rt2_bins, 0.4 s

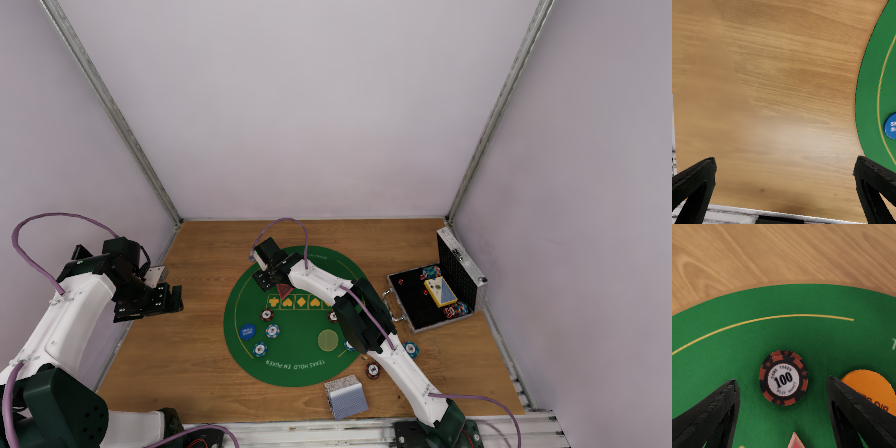R 445 157 44, 43 45 -78, 72 -69 0, 55. L 267 384 159, 16 3 -99, 17 -99 0, 88. Camera -64 -50 817, 69 -3 -72, -3 -100 1

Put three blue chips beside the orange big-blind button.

0 104 94 137 126 130 124 94 128 128 128 128 128 128 0
